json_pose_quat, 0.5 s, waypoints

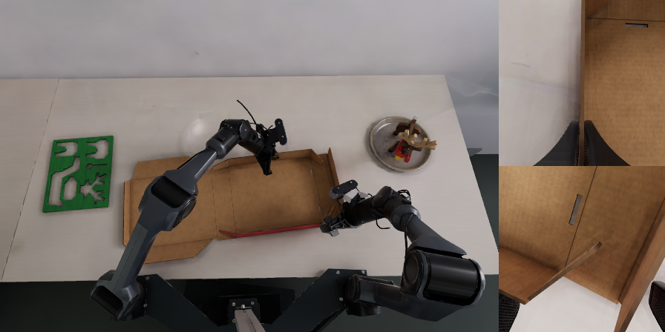R 193 -275 35, 1 30 -95, 41 -87 -27, 99. L 405 -102 37, 2 -53 -85, -99 -11 4, 3. Camera 7 -11 956, 37 -1 -93, -2 -100 0
{"right": {"position": [0.193, -0.275, 0.035], "rotation": [0.149, -0.966, -0.207, -0.036], "gripper": 0.099}, "left": {"position": [0.405, -0.102, 0.037], "rotation": [0.198, 0.719, -0.638, 0.191], "gripper": 0.003}}

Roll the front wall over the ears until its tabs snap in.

{"right": {"position": [0.195, -0.266, 0.035], "rotation": [0.163, -0.965, -0.202, -0.031]}, "left": {"position": [0.405, -0.103, 0.035], "rotation": [0.197, 0.720, -0.637, 0.192], "gripper": 0.000}}
